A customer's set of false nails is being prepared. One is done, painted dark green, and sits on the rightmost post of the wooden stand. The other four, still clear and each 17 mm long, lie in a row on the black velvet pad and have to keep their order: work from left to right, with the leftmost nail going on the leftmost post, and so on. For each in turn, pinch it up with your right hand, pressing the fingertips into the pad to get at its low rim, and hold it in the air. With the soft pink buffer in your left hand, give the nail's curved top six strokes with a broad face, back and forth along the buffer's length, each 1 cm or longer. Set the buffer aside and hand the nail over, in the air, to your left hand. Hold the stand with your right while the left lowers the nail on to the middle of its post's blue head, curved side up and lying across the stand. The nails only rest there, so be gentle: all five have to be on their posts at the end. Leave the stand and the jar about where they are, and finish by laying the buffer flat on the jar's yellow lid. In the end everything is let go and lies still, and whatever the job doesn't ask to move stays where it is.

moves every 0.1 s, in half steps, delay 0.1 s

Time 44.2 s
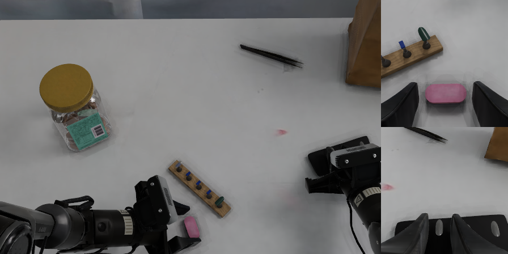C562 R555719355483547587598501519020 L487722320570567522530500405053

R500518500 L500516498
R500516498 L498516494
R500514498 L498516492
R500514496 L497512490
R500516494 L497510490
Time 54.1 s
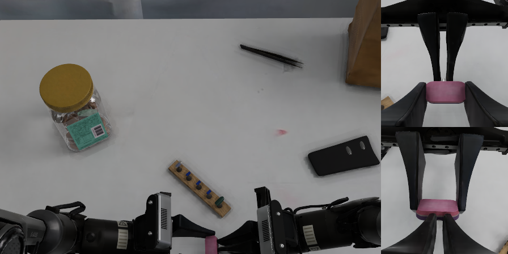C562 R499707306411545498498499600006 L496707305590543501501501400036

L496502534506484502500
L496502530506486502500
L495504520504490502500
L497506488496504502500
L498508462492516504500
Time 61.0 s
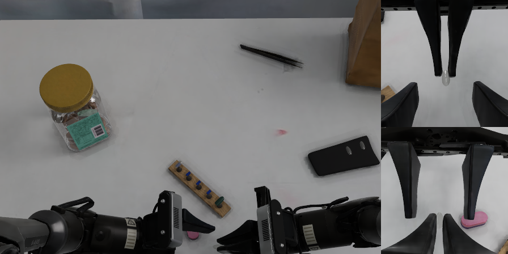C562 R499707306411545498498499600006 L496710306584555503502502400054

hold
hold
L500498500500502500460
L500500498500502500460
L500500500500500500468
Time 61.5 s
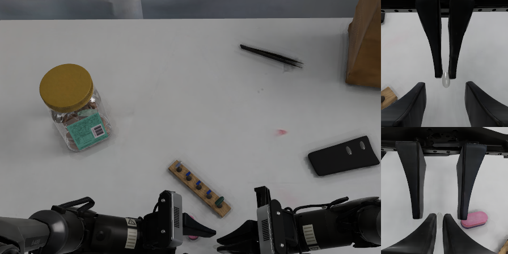C562 R499707306411545498498499600006 L497709306584554503502501400029

L500500498500502500488
hold
hold
hold
hold
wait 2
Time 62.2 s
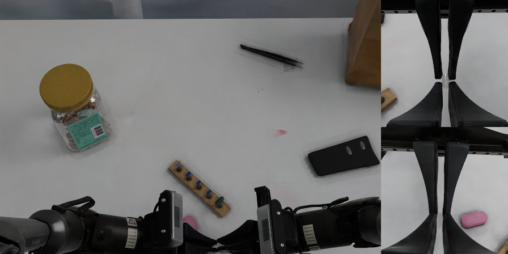C562 R499707306411545499498499600006 L497709306584554502502501400006

hold
hold
R500500500500500500532
R500500500500500500533
R500500500500500500519
hold
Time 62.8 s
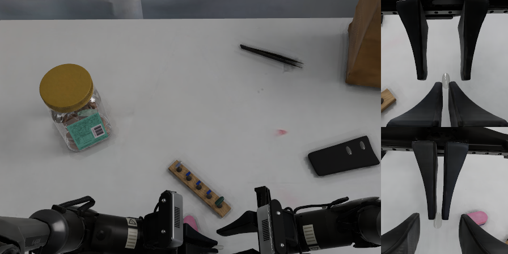C562 R499707306411545499498499600037 L497709306584554502501501400006

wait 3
R506500500
R510500499
R522502505498508502500
R535504512496516502500
R536508526492534504500 L487502515500486502500
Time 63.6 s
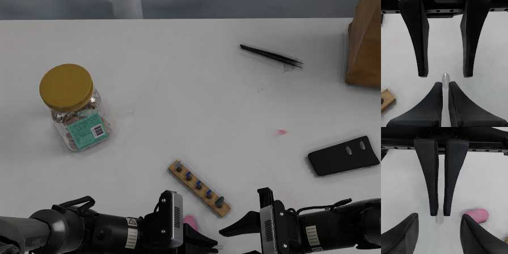C562 R501707306410544499500501600038 L497709306584554502501501400006

R528512540488550505500 L474502532500474504500
R519516553492560504500 L465502554500456508500
R514518563494562502500 L460502572503446510500
R510526564500558498500 L461502586503440510500
R507534562500556494500 L461502592501438510500
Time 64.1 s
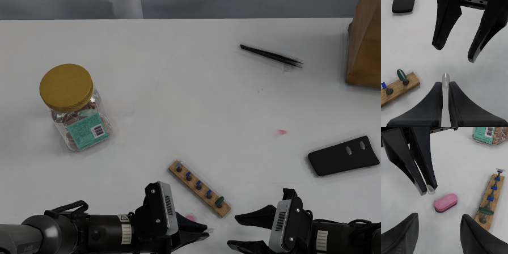C562 R505709314413541528534508594038 L492710314580557520523501403006

R505544556499552488500 L465502590498440508500
R503550550499550486500 L471502584496446506500
R500554542499544484500 L476502577496452506500
R498552538501540484500 L480506571492458504500
R499536526501526488500 L485516557490464505500
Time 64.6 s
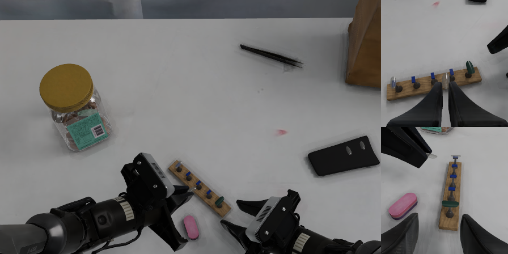C562 R504716324430545555564505577038 L486711332563562547558502419006

R503524514500514492500 L489522549488468503500
R502514506498504494500 L496524534492480502500
R500512504 L501524526496490502500
R500512502 L503514514
R500510502 L502504508
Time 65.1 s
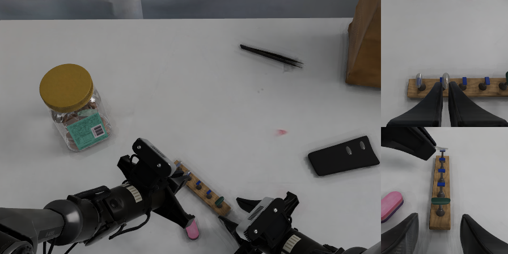C562 R504719326436547561570502571038 L484716340553566553571499429006

R500510500 L504498504
R500508500 L504496504
L504496502
L504496502
L502496502
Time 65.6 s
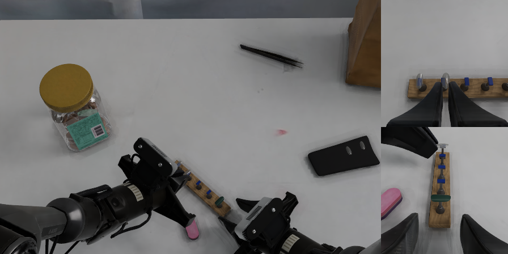C562 R504720326437549560570501572038 L484716340553566553571499430006

hold
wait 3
R496504504 L500504502
R492510508 L502508502
R492510508 L502510502
R494510506 L502512502
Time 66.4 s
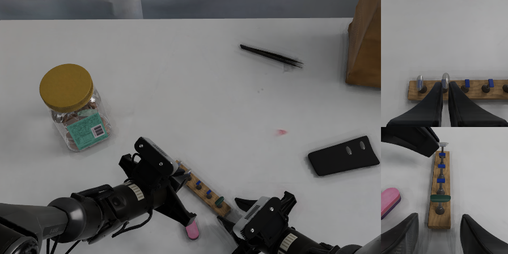C562 R504721327437549560570501572038 L485717341553566553571500430006

R494510506 L504510504
R494508504 L506506504
R494506504 L504502502
R494504504 L504500502
R496500506
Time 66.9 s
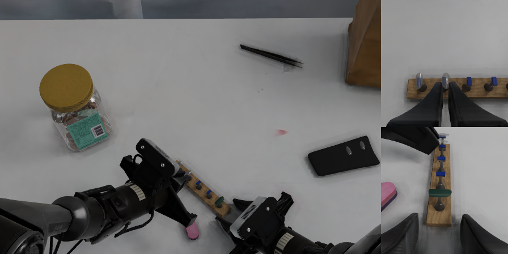C562 R503724328438551560570501572038 L485718341552567553571500430006

R496494506
R498492504
R498492504
R498492502
R498492502
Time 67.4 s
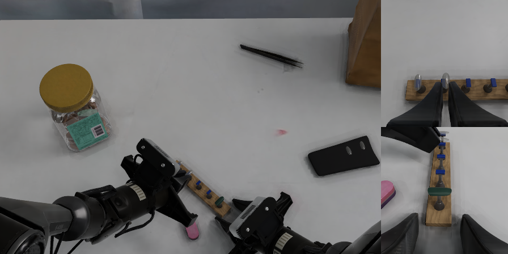C562 R503725328438550560570501572038 L485718341553566553571500430006

R498494502
R500496502
hold
hold
hold
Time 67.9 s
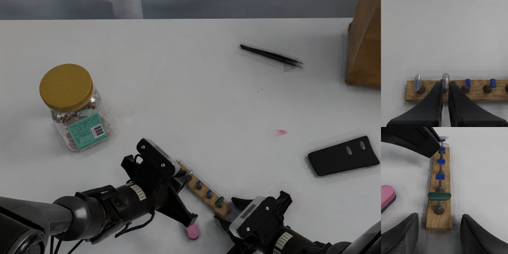C562 R502724328437549560570501572038 L485718341553566553571500430006

R500500500500500500482 L496504502
R500500500500500500482 L494508504
R500500500500500500491 L496506504
L496504502
hold
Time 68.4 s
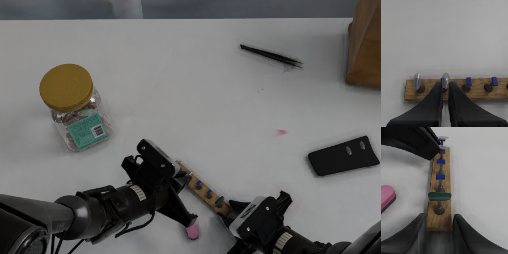C562 R502724328437549560570501572024 L485719341553566553571499429006

hold
R500500498500500500507
hold
hold
hold
hold
hold
hold
hold
L500500500
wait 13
L498502500
L498504500
L500506500
L500504500
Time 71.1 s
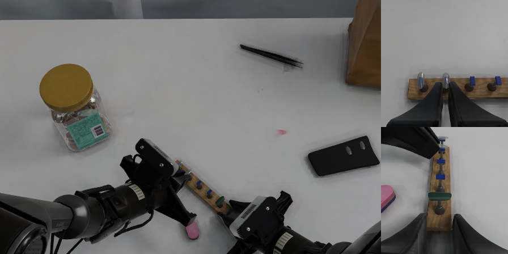C562 R503724328437549561570501571024 L485720342553566553571499430006

hold
hold
hold
hold
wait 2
L500502500500500500511
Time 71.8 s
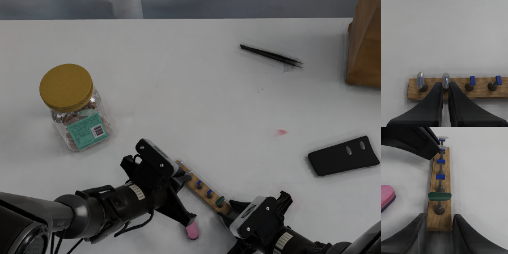C562 R503724328437549561570501571024 L485720342553566553571499429006

L500502500500500500511
L500500500500500500506
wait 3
L498494498
L496490496
L489484491
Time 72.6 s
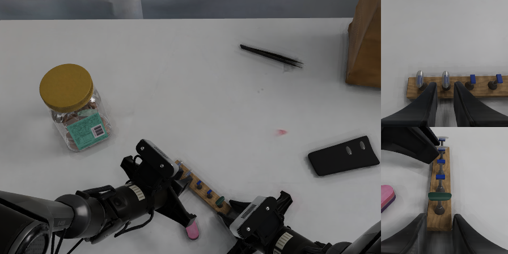C562 R503724328437549561570501571024 L485720341553566553571500429016

L485478483
L487486483
L489494489
L494500492
L494502494
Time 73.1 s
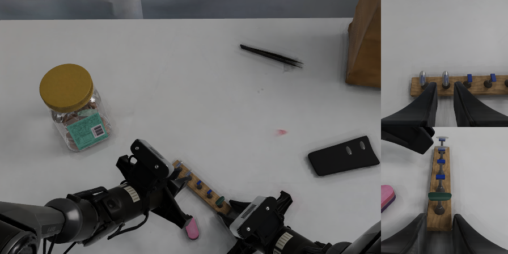C562 R503724328437549561570501571024 L483717340554565554570500429016

L494502494
L494502494
L496502494
L498502496
hold
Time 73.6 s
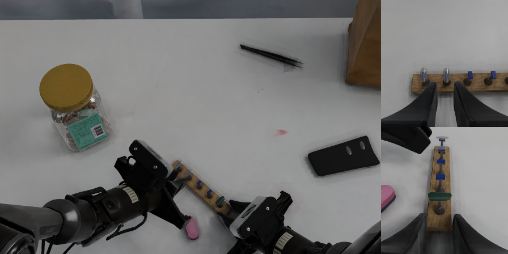C562 R503724328437549561570501571024 L483717340554565553571500429016

hold
hold
R500500502500500500514 L499492482502508500538
R500500500500500500511 L496484464502514500538
R516488495500500500505 L507488440504532502523
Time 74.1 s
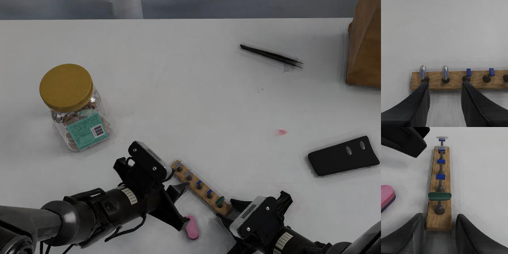C562 R503724328437549561570501571032 L482717338554566552570500428040

R531478490 L522492425504548502500
R554470497500506500500 L534504420502560500500
R573466510500514500500 L538514420498562500500
R590466527500522502500 L531528438496550500500
R602468538500526502500 L522540457492536500500
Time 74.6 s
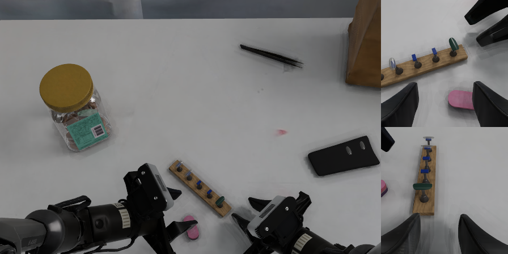C562 R512720328441549563573501568035 L486717323567567532541502409054

R615474550500532502500 L513530479494518498500
R623476557500534502500 L510512495500508496500
R622482559500536502500 L508500504502504496500
R618484559500534502500 L506498506
R607490554500530500500 L506498506
